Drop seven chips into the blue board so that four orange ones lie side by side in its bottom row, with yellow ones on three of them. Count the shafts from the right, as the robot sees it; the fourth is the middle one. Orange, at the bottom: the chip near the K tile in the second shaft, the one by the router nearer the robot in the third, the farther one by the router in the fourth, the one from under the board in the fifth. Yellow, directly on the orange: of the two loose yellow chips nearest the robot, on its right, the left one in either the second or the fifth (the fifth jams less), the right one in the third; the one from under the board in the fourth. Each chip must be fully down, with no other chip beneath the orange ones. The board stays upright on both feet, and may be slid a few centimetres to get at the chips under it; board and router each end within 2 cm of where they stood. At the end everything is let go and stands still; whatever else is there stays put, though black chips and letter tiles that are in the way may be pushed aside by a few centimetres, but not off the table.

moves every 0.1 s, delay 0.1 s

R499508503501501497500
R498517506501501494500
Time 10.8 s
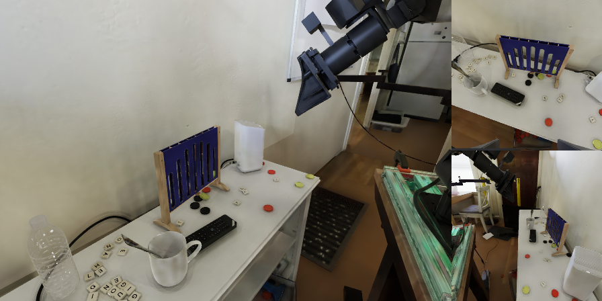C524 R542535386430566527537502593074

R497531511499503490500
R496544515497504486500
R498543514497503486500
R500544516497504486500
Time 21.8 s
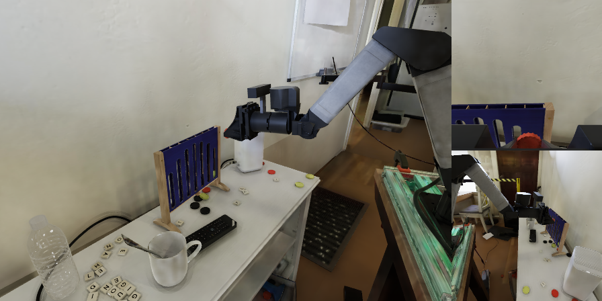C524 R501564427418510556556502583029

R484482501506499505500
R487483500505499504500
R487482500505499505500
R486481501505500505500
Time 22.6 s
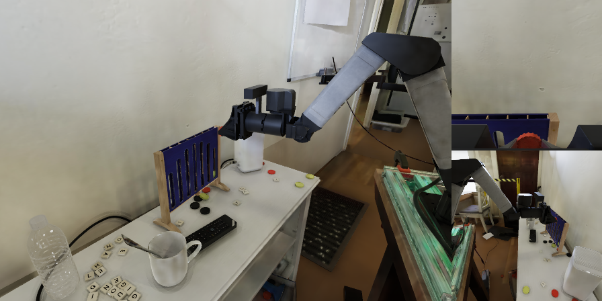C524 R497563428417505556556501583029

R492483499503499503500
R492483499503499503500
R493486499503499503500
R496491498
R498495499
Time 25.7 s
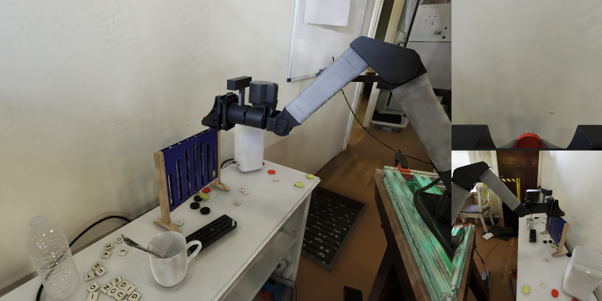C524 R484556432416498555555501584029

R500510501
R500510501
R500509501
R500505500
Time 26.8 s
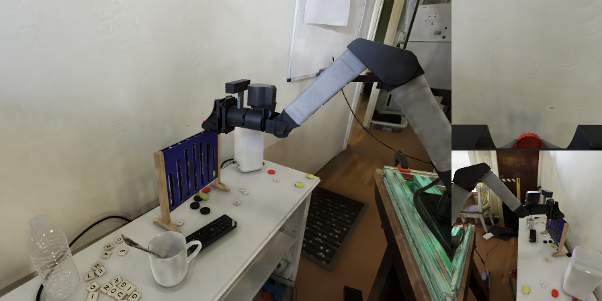C524 R484559432417501555555500583029

R500507500
R500505500500500500500
R500504500
R500503500
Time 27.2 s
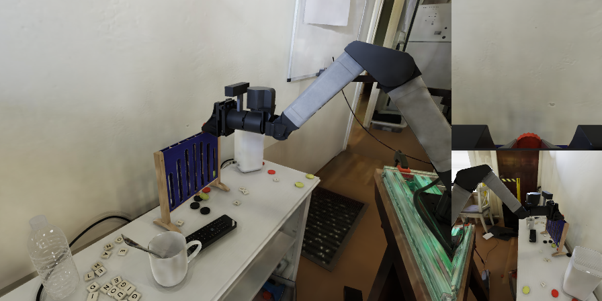C524 R484561432417502555555500583029

hold
hold
hold
hold
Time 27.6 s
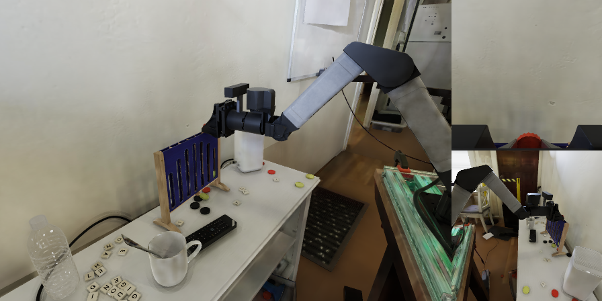C524 R484562432417502555555500583029

hold
hold
hold
hold
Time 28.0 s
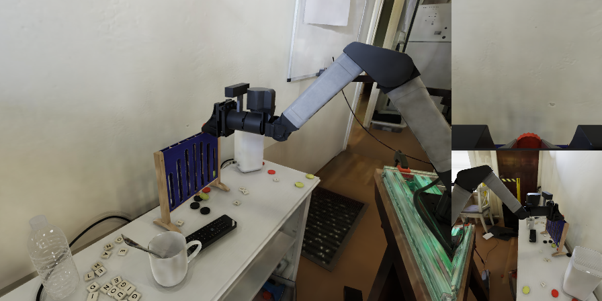C524 R484562432417501555555500583029

R500501500
hold
R499500501
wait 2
R499499501
R499499501
R499499501
R499498501
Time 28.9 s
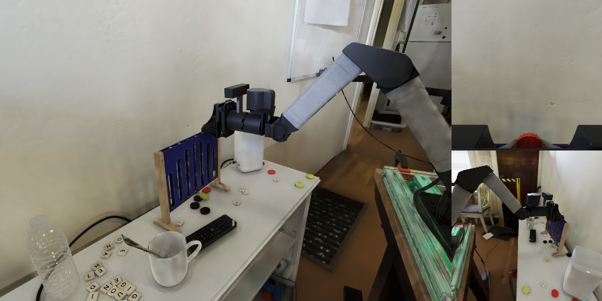C524 R484562432417502555555500583029

hold
hold
hold
hold
R500500500499500499518
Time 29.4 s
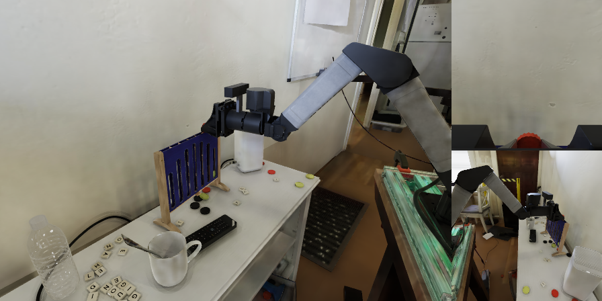C524 R484562432417501555555500583029

R500500500499500499518
R500499500500500500511
R500498500
hold
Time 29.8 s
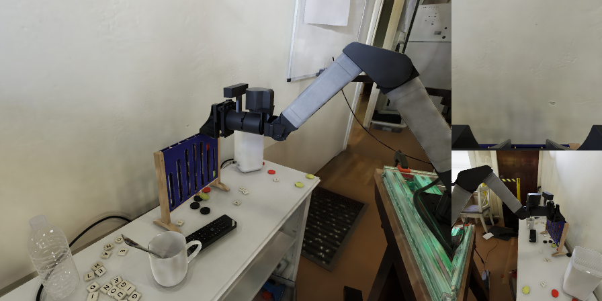C524 R484562432417503555555500583045

R500498500
hold
R500495500
R500492500
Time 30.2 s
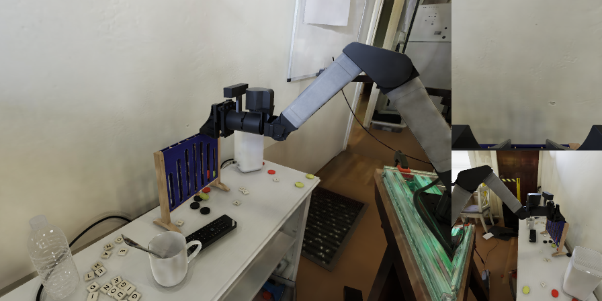C524 R484562432417503555555500583045

R500487500
R500482500
R501476500
R502469499
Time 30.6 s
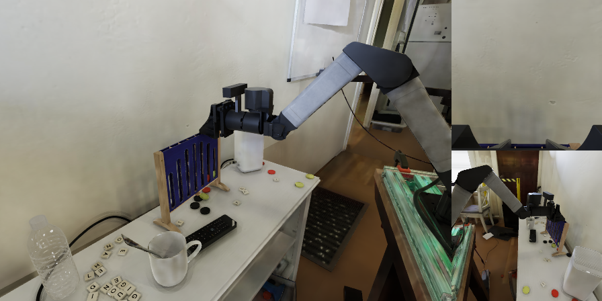C524 R483563432417504555555500583045

R505464497
R507460496502500504500
R512459492502500504500
R518465488501500503500
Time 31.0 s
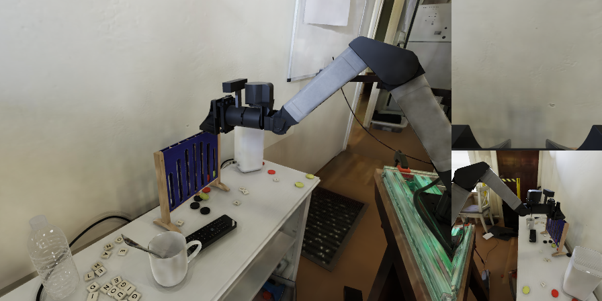C524 R484558432417504555555500583045

R530481483
R538495480
R542507484498502498500
R544511490497503496500
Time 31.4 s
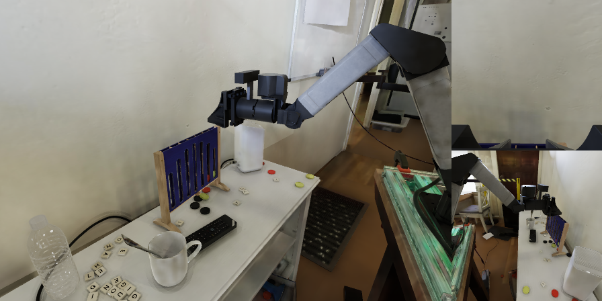C524 R492553428417503555555500583045

R543509495497504497500
R541510504497505497495
R541513514496507496495
R542517520496508495500
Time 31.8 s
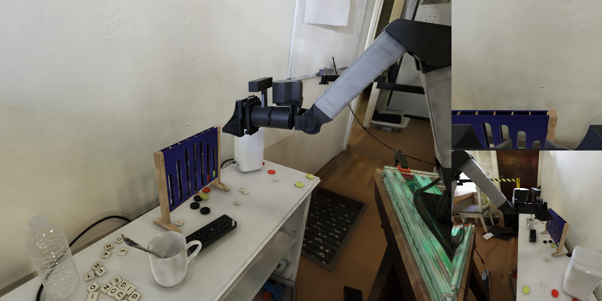C524 R501559424418509556556499583042

R533512515496506497500
R530514515495505496500
R529517517495506496500
R533522522494506494500
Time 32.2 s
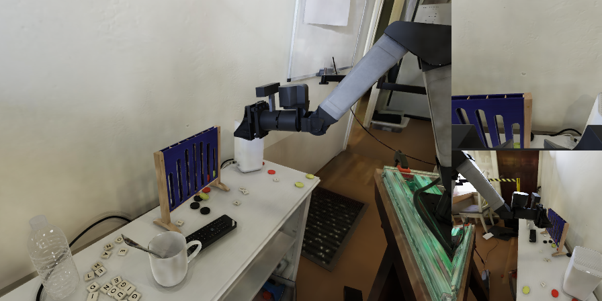C524 R511566432423516562563499578040

R528520517494505495500
R527525516493505494493
R526531515492504494493
R529537519491505493500
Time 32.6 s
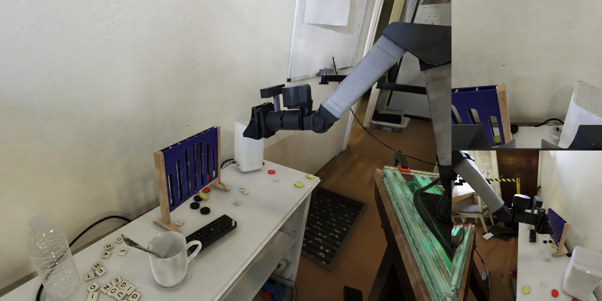C524 R518569438428521566568499574033

R525535515492504493500
R524534515492504493495
R523532516492503494500
R526533522491505494500
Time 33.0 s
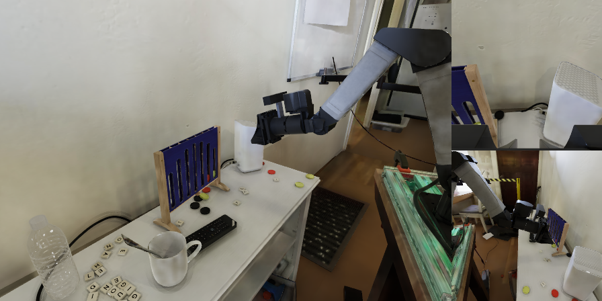C524 R527579445435532569572498569027

R521525519493504496500
R519522519494504497500
R518523520493503497500
R523529523492504495500
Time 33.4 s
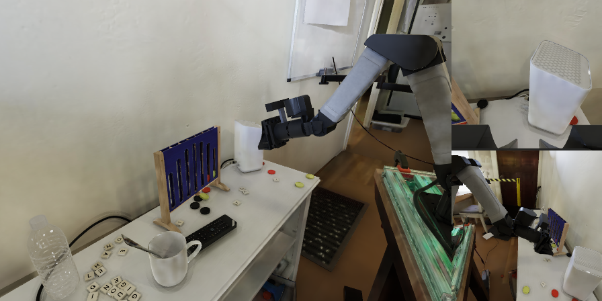C524 R534587452441540570576499565027

R520525518493504496500
R519525517493504496494
R517526519493503496494
R521530523493504496500
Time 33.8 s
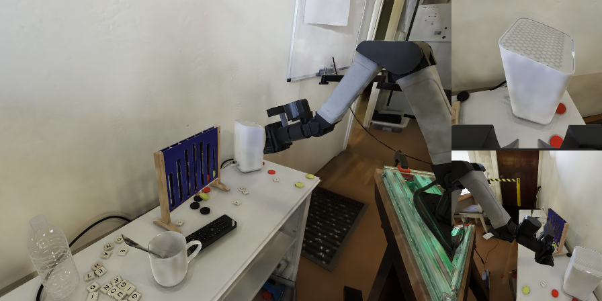C524 R540595458447548570580499561021

R520526518494504497500
R518529516494503497500
R513528515494502497500
R512527515494502497500
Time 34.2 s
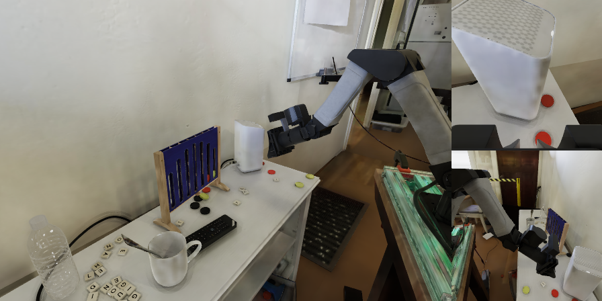C524 R545603465453554570583499556021

R512526512495502498500
R509522510497501499500
R507520508497500499500
R505516506
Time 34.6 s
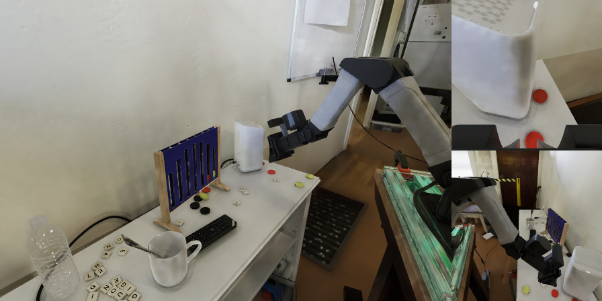C524 R548611469456557569584500554021

R504512505
R504511504
R504512504498500499500
R504512504
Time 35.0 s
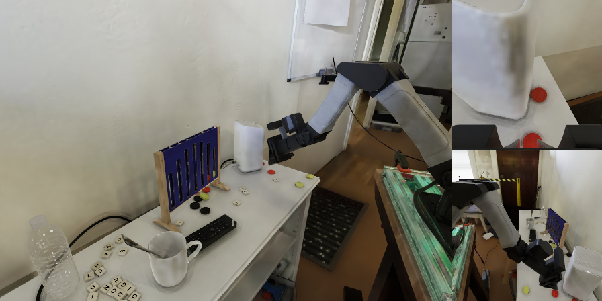C524 R548614470456558569584500554021

R504511504
R505512503
R506511501
R506508500
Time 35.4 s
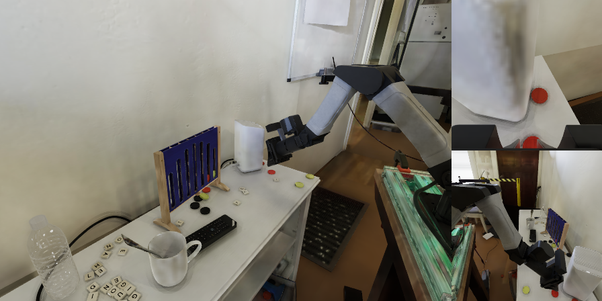C524 R547616472457558569584500554021

R506505501
R506504501
R505504501
R505504501
R505504501
R503504500
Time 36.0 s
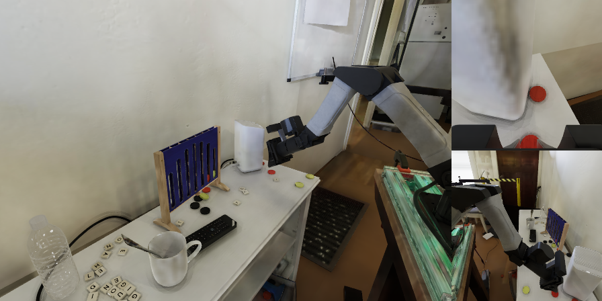C524 R548617472457559568585500553021

R501503499
R499501498
hold
hold
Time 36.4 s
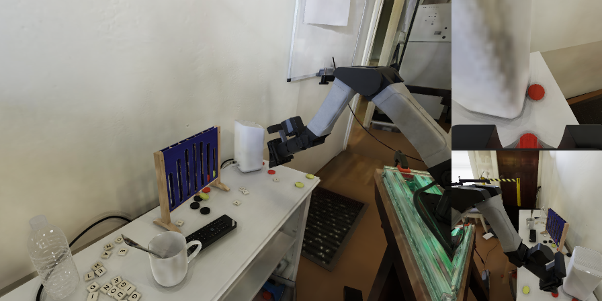C524 R549618472457559568585500553021

R499500501500500500479
R498499503500500500479
R498500504500500500494
R498501504
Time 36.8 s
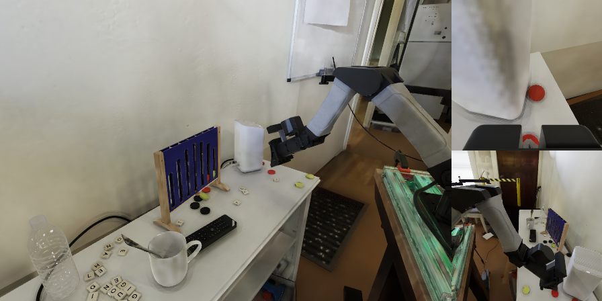C524 R548618473457559568584500554000

R499506503
R500510502
R501512500
R501510500
